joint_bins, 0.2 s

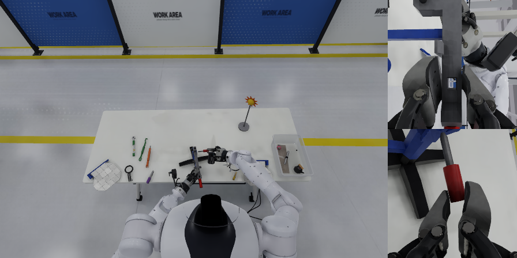R joints -45 -60 39 -77 -98 -31 -6, 531 -27 136, 44 78 -44, 78 -9 62, 17. L joints 97 -66 -62 -107 -7 -7 -2, 387 44 157, 81 -58 -6, 3 -6 100, 22. Camera -94 26 1335, 55 3 -84, 2 -100 -3

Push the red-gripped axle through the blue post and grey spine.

128 127 128 128 128 128 128 0 128 128 128 128 128 128 128 0
